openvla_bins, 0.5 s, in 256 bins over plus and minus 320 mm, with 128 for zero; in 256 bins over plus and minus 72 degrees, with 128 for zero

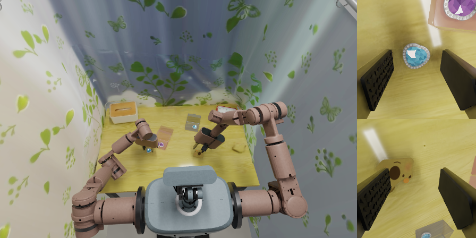R 127 186 1286, -37 54 76, -91 -39 -16, 52. L -198 199 1360, 1 55 84, 97 18 -13, 52. Camera 1278, 0 -55 -84

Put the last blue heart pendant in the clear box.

128 128 128 128 128 128 162 128 131 133 128 127 128 80
